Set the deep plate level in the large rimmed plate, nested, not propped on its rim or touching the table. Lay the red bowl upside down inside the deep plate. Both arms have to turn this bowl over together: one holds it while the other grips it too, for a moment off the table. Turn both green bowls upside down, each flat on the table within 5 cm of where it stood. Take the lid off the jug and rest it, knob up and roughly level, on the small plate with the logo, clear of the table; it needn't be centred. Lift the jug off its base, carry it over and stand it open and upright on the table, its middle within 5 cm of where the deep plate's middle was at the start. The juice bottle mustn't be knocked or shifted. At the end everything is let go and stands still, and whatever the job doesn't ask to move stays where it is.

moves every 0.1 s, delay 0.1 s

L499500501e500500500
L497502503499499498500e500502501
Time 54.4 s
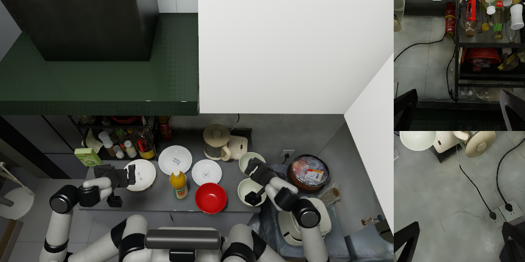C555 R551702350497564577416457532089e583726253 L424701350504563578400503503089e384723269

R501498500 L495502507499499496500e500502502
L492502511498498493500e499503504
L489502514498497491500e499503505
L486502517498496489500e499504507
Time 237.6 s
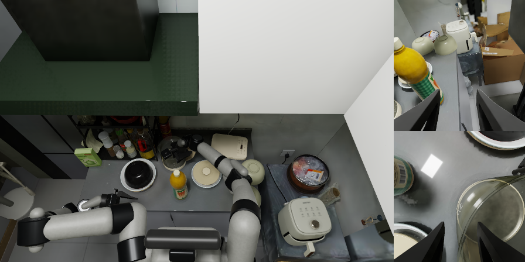C555 R463791402470594484445497583035e532716341 L429753331596529499493519402039e383675289

R502501500
R502501500
R502501500
R501490500
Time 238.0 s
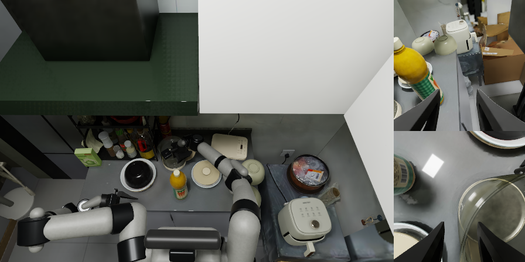C555 R464791402470594483445498583035e533715341 L429753331596529499493519402039e383675289

R501478499
R502461500
R503450502
R515450499
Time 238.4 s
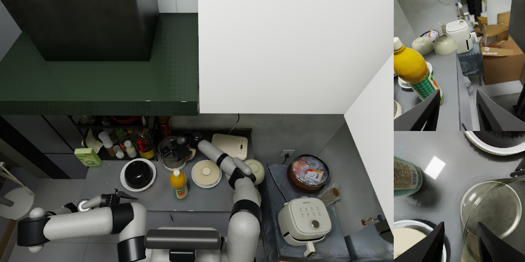C555 R464778401470594482445498583035e538711340 L429753331596529499493519402039e383675289

R528456495
R539473495
R541484495
R537489492
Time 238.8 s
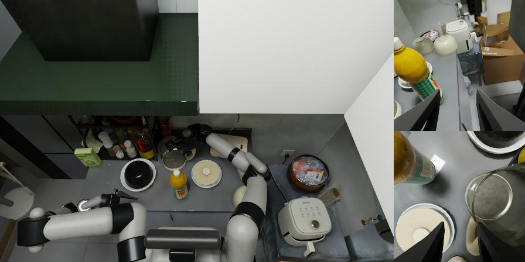C555 R477764398470594483445497583035e550703338 L429753331596529499493519402039e383675289

R523493494
R523492495
R528489491
R532488491e524481486
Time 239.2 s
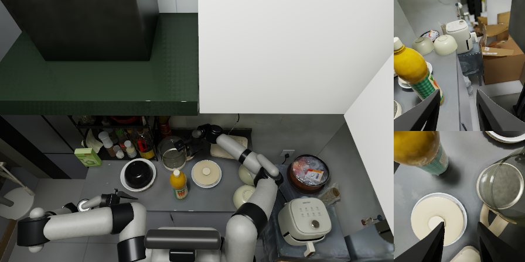C555 R485761395470594482445498583035e558700334 L429753331596529499493519402039e383675289

R527493497e516483490
R519493497
R515492496
R513493495
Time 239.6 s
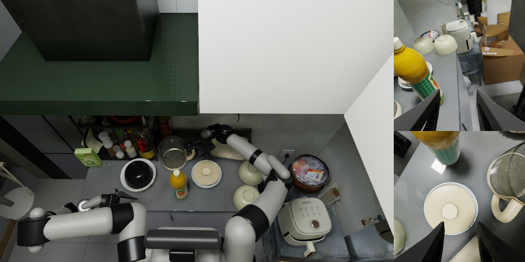C555 R494758393471594482445499583035e564695330 L429753331596529499493519402039e383675289

R515495498
R511495497
R507495497
R507496498
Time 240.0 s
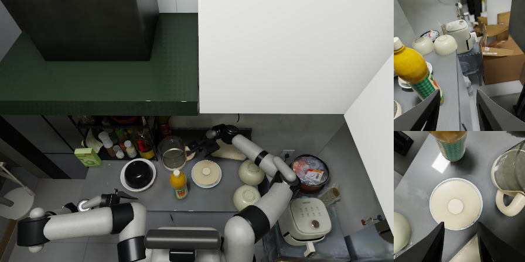C555 R499757392471594482445499584035e568693328 L429753331596529499493519402039e383675289

R506496498
R506496498e502490496
R506496498e502489496
R504496501
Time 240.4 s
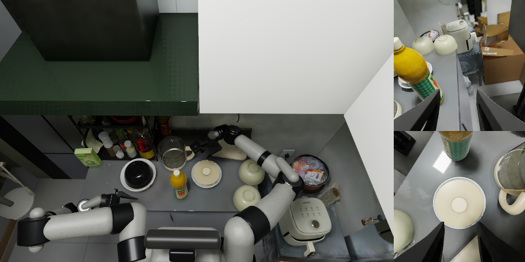C555 R501756390471594481444499583035e569692326 L429753331596529499493519402039e383675289

R504497503
R501499501
hold
hold
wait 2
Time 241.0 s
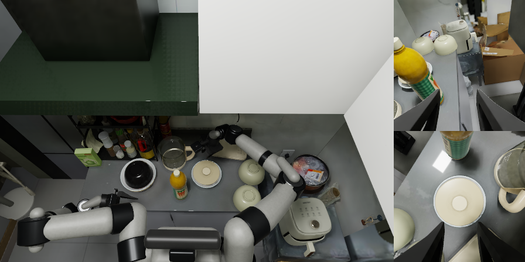C555 R502756391471594482445498583035e569690326 L429753331596529499493519402039e383675289

hold
hold
hold
hold
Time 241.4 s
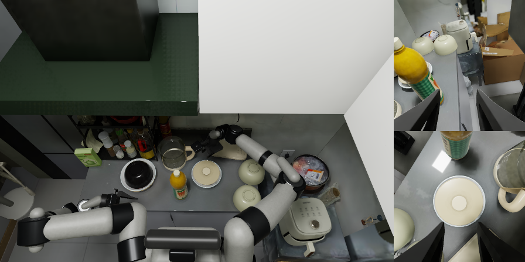C555 R502756391471594483445498583035e569690326 L429753331596529499493519402039e383675289

hold
hold
hold
hold
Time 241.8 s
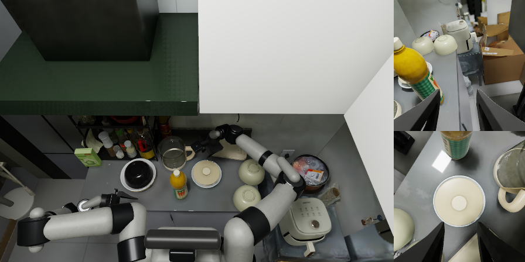C555 R502756391471594483445498583035e569690326 L429753331596529499493519402039e383675289

done
